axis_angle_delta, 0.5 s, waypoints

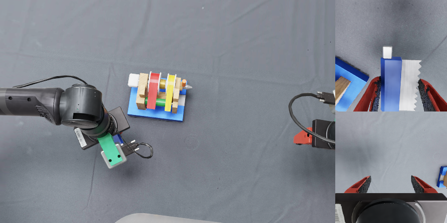R 333 -247 186, 1 18 -98, 2 98 18, 80. L 332 187 84, -4 -5 -100, -52 85 -3, 40. Camera 206 41 921, 22 2 -97, 9 -100 0

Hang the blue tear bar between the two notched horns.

right position: 0.0 0.0 0.0; rotation: 0.37 0.90 -0.23 0.1; gripper: 8.0
left position: 2.3 -6.4 1.8; rotation: -0.08 0.03 1.00 32.6; gripper: 0.0
